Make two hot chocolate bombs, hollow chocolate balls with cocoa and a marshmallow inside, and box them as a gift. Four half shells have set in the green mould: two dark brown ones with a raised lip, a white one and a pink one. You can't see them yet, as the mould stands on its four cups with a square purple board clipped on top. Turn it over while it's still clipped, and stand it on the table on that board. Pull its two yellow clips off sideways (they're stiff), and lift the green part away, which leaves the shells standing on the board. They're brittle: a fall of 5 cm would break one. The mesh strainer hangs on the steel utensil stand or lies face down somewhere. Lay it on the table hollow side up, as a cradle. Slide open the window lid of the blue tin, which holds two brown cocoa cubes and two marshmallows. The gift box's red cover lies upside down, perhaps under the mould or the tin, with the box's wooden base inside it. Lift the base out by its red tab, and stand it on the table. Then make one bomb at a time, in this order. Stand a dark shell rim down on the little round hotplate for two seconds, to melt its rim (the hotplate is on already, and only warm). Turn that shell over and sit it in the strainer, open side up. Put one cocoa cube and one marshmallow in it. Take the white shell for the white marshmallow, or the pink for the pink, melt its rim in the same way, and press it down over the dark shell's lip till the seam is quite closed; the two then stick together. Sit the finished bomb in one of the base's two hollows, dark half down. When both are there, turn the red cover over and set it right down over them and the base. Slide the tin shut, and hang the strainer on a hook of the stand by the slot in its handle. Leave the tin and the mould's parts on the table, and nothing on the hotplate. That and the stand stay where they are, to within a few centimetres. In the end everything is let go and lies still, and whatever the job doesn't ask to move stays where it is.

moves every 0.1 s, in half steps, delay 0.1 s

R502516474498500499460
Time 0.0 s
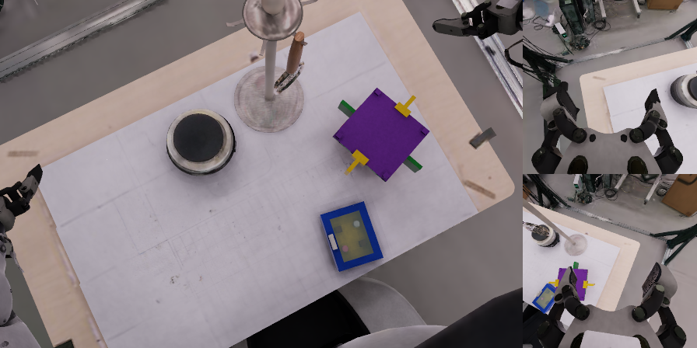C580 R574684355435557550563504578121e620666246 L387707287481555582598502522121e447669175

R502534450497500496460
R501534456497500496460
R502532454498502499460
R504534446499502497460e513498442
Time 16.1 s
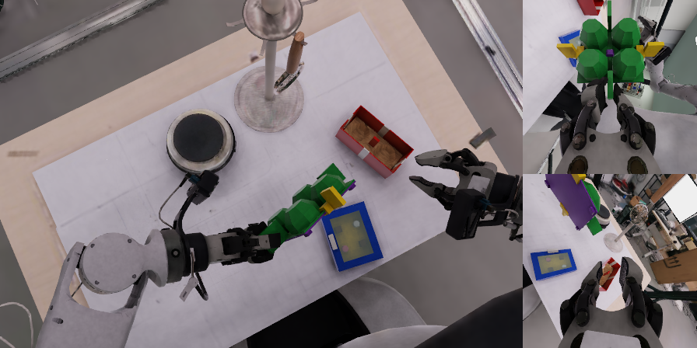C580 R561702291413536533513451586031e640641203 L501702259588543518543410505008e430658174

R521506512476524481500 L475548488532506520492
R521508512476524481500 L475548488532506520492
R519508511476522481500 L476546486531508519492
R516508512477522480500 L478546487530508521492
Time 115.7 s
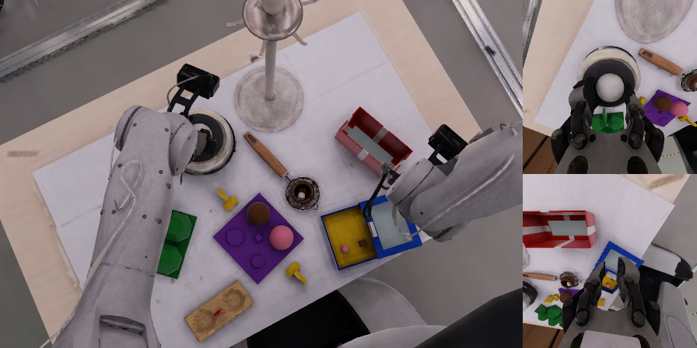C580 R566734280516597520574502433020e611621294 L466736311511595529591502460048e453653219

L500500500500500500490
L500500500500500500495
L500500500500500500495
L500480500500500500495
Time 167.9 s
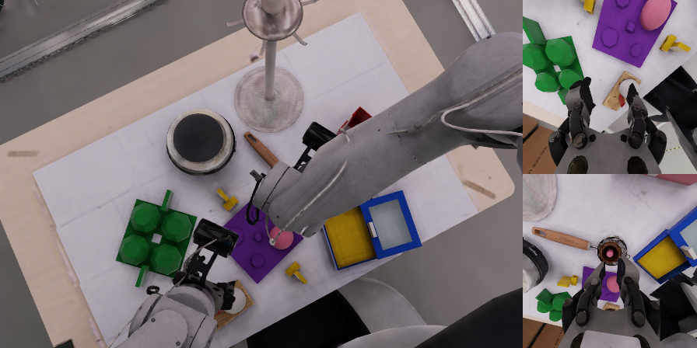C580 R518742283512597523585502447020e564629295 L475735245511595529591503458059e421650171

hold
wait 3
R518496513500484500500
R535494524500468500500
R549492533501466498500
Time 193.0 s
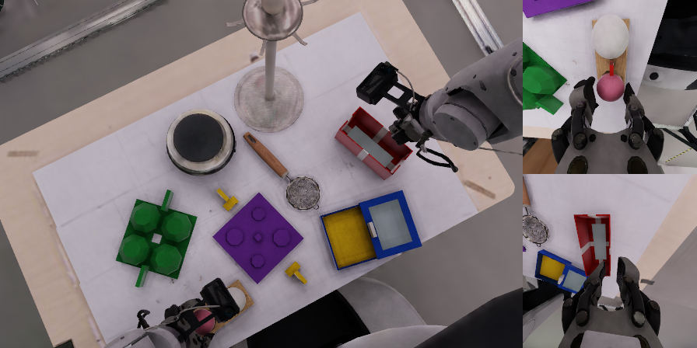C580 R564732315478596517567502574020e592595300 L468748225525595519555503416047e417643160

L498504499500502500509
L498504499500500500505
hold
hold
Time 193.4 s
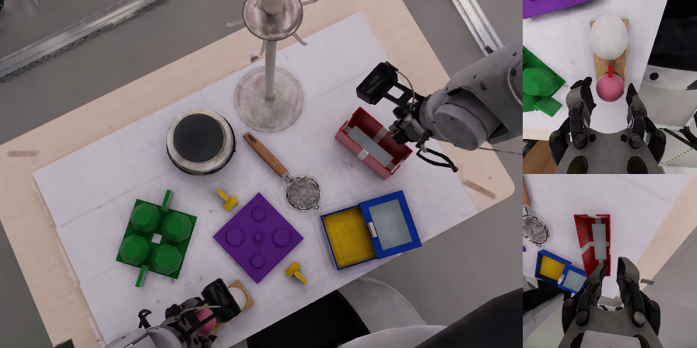C580 R564732315478596517567502574020e592595300 L469748224525595519554503416056e417643160

hold
L496488498
L494476495
L487456494
L484442492
L490460497
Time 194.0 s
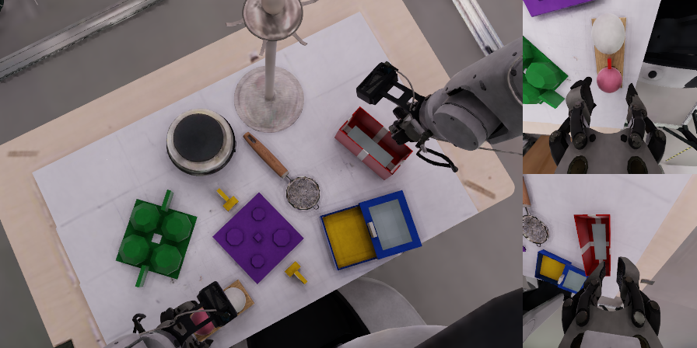C580 R564732315478596517567502574020e592595300 L467742223525595519555503416056e415640159

L496486500
hold
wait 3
R494524499
R489548499
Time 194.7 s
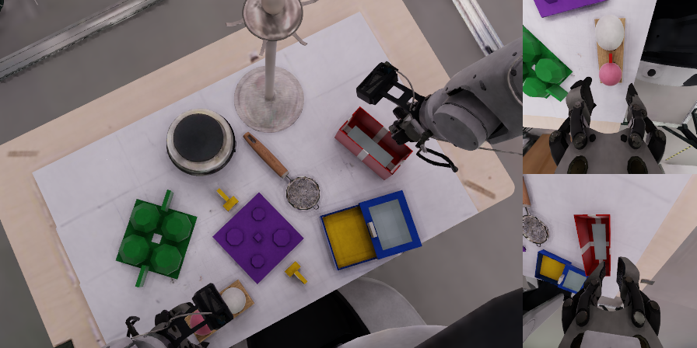C580 R564732315478596517567502574020e592595300 L466739223525595519555503416056e414637157

R493536496
R496530500
R492534507
R494526504
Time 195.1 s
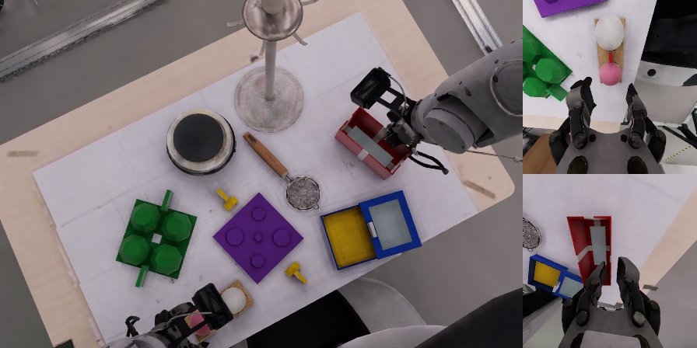C580 R562740316478596517567502574020e589602301 L466739223525595519554503416056e414637157

R496518500
R495518502
R496512500500502500480
R496504498500502500480
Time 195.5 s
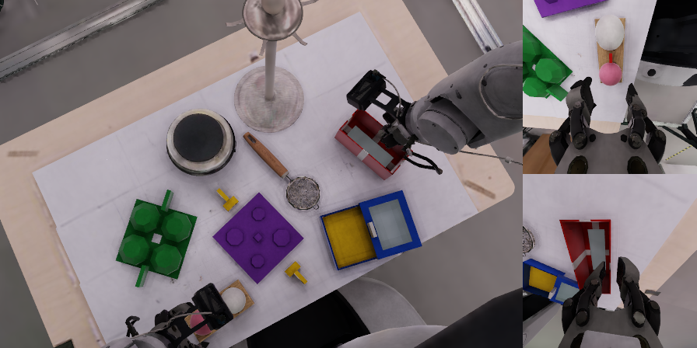C580 R562744316479596517567502574014e588606301 L466739223525595519554503416056e414637157

R496500500500500500491
hold
Re509504500
Re509504500
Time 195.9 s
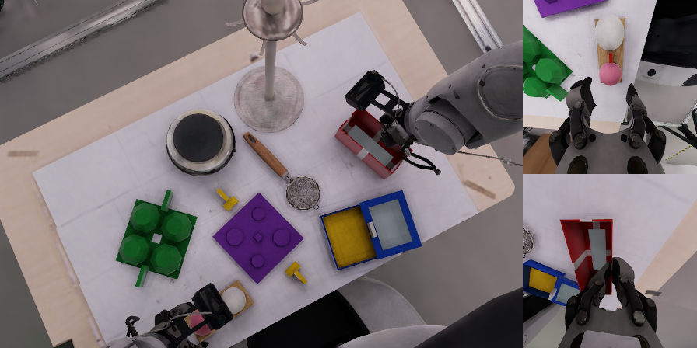C580 R561744316479596517567502574002e587606301 L466739223525595519554503416056e414637157

R500494500
R502486501
R502474501
R502466501
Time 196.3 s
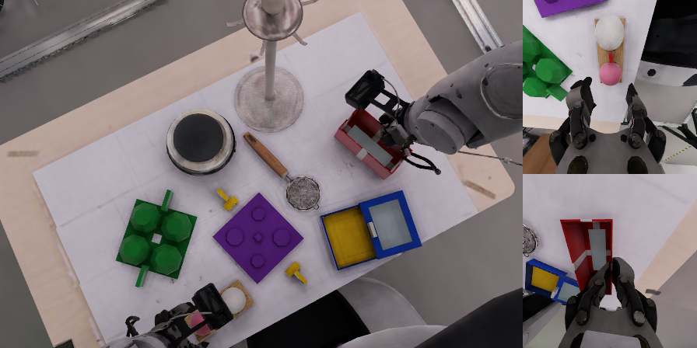C580 R561742316479596517567502574002e589605301 L466739223525595519554503416056e414637157

R501478503
R501492503
hold
hold
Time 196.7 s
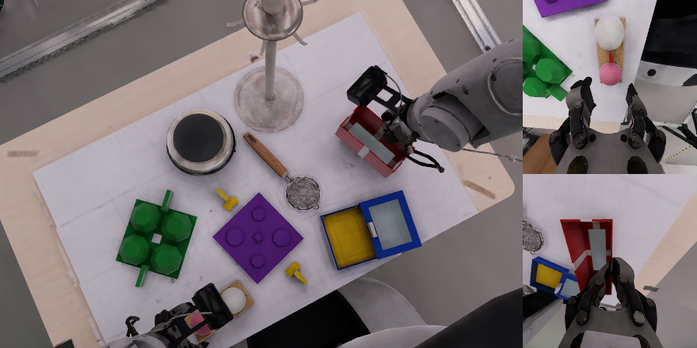C580 R561739316479596517568502574002e590602301 L466739223525595519554503416056e414637157

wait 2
R480484486485504504498 L506480514516504494528
R459468469470508507498 L515458529531506491528
R443458472468508511498 L516452530535506488518
R442458474470508512498 L517452528535508488500
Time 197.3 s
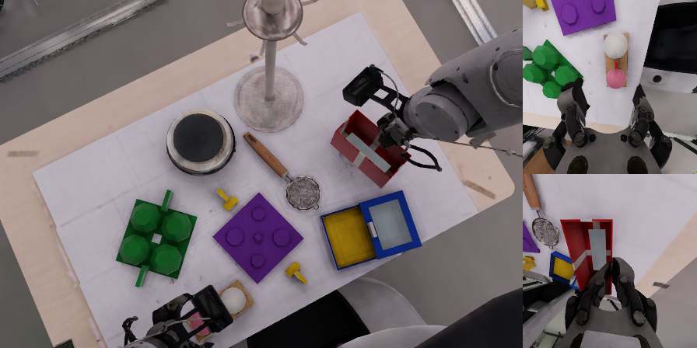C580 R558737312477597506569512571002e590600301 L467735226528591530553511416081e413634155

R443460472467510513498e519496498 L515454529534508490500
R443460472467510513498e519504498 L516454530535506488500
R463476489483508507498 L510474516520504492500
R464478482481506506498 L508474515519504494500
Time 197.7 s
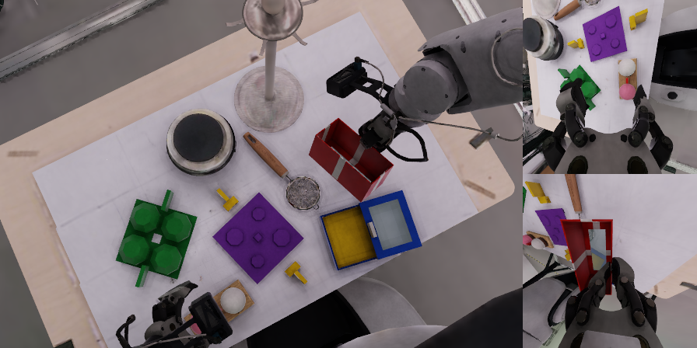C580 R547728305469593483572535560002e593598300 L471724233539577551550529418084e412628150

R454470466469508509498 L515460529531506491500
R462478482480506508498 L510474516521504494500
R464480482481506506498 L508476515519504494500
R454472466469508509498 L513462529531506491500
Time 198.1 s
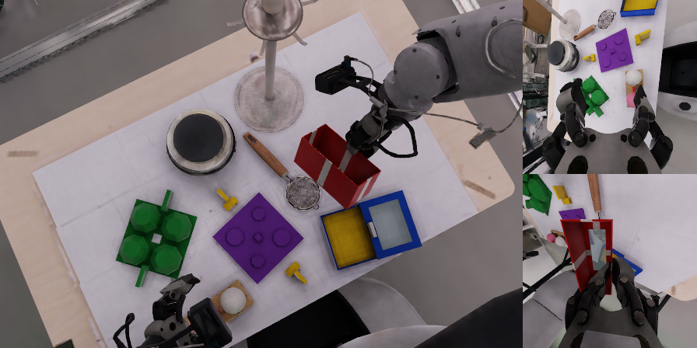C580 R540724300464588469573547550002e593599300 L473717238544565562549540423084e412626149

R465480481480504508498e506518501 L507478517521504494500
R465480481481504506498e506522501 L508478515519504494500
R453470468469510509498 L515460528529506490500
R463480480479506507498 L509476518519504494500
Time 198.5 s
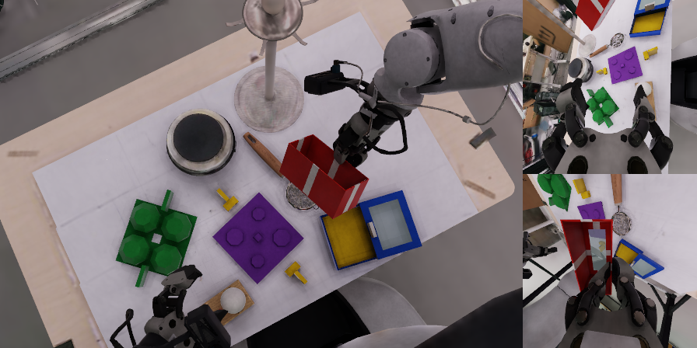C580 R532718294458579455572559537002e593603300 L475710242550550571549551429084e412626149

R468482480479506506498 L509476518521504494500
R454468466470508507498 L515460529531506491500
R464478478480504508498 L511476519521504493500
R464480478480504508498 L509476518521504493500
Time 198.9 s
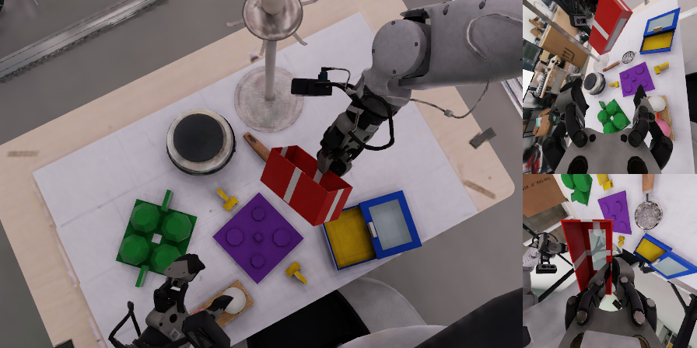C580 R525713288452568445570568522002e592607301 L478703247555534576550560438084e413629150

R454468466469508509498 L515460525529506490500
R443462461465508512498e496540498 L516452530535508488500
R445462462466508510498e497544496 L515452529537508489500
R446460465463510511498 L511450528537506489500
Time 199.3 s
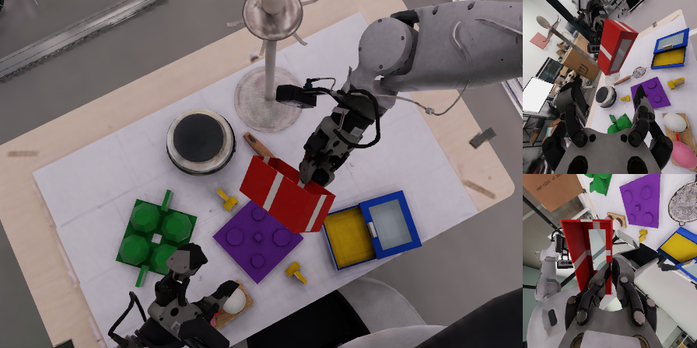C580 R516707282445552434567575503002e590612301 L480694251561512579552569449084e414633152

R449458464463510511498 L512448526537506489500e517538511
R450458465464510509498 L510446520534506490500e516532508
R450452465463508511498 L506444514531506491500
R467462477474506507498 L502468505518504495500
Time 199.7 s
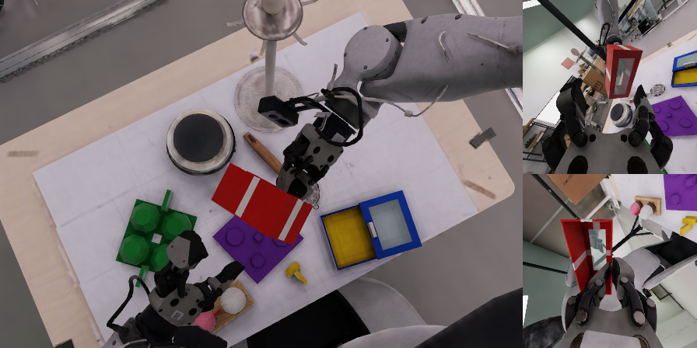C580 R507699275438532428561577481002e589619300 L482684256564489576556575464084e416639154

R484474488485504504498 L498494504
R492478494489502504498
R492482494492502503498
R493486496494502504498e511510496
